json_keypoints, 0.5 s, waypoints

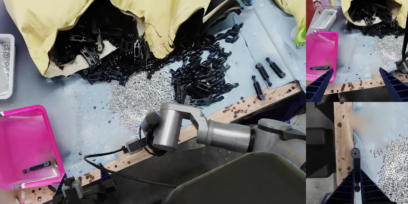R 255 7 32, 0 27 -96, 100 0 0, 13. L 244 223 222, 81 -11 -57, -14 -99 -1, 103. Camera 185 28 1095, 18 -8 -98, -42 -91 0
{"right": {"points": [255.1, -25.3, 147.9, 238.0, 6.9, 32.4, 271.5, 6.7, 32.2]}, "left": {"points": [146.1, 236.8, 291.0, 234.7, 162.3, 221.7, 252.3, 284.4, 222.8]}}

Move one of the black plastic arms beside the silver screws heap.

{"right": {"points": [254.4, -25.2, 136.0, 231.0, 5.5, 20.0, 278.0, 5.6, 20.0]}}
